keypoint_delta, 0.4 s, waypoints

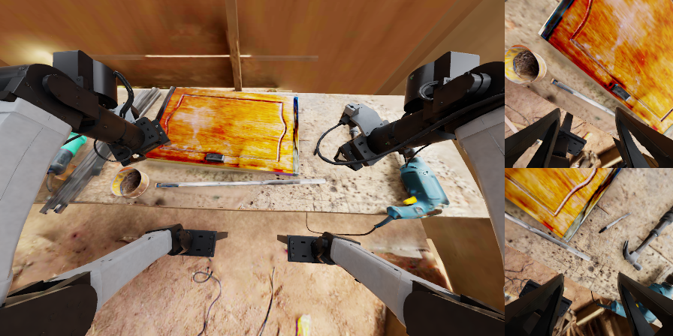R 266 349 199, -8 96 28, 84 -8 53, 76. L -281 355 215, -8 96 27, 83 -9 55, 76. Camera 568, 0 92 40, 100 0 0

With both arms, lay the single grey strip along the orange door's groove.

R486562515547506440454509485 L489557496455509486547505444
